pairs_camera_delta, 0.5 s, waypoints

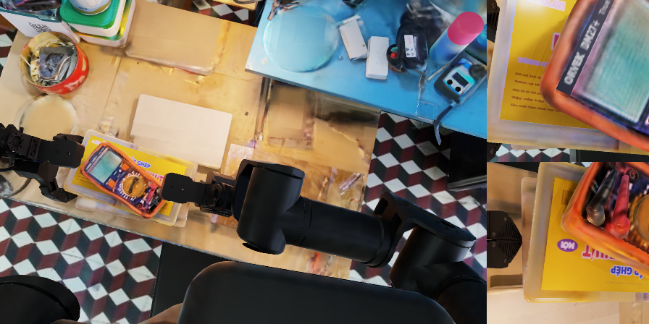R -103 75 858, -39 8 92, 20 -97 17, 0. L -379 25 868, 16 21 96, -17 97 -18, 92. Camera 921, 0 -18 -98

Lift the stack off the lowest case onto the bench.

R: position x=-34 y=+22 z=-7 rotation rx=+0.9 ry=-4.1 rz=+0.5 | L: position x=+3 y=+23 z=-3 rotation rx=+0.0 ry=+1.3 rz=+1.4 grip=-1
